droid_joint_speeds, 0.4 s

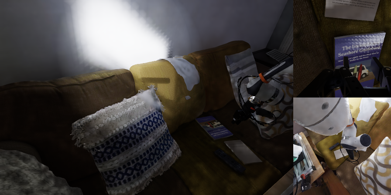R joints -55 62 20 -108 7 160 -38, 487 -247 258, 13 34 -93, 20 91 36, 41. Camera 71 738 999, 69 -45 -56, -50 -86 8

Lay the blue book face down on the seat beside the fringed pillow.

[0.07, 0.14, 0.00, 0.30, -0.05, -0.15, -0.02, 0.52]
